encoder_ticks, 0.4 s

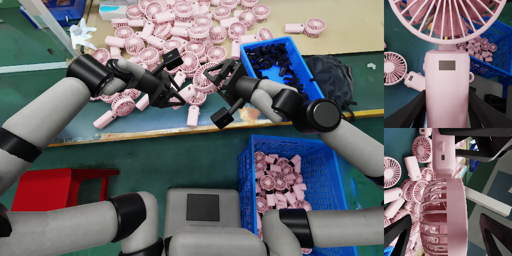R joints 40 126 104 -126 34 -5 -39, 424 1 281, 57 67 -48, 9 52 85, 76. L joints -4 137 40 -126 113 28 -61, 405 97 229, 3 -73 -69, -93 -27 24, 43. Camera 124 47 678, 38 2 -93, 3 -100 -2
2501,3481,3229,613,2438,1986,1608,76,2001,3602,2506,616,3332,2372,1353,43

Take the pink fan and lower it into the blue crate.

2477,3504,3191,613,2431,1991,1638,76,2001,3602,2506,616,3332,2372,1353,0
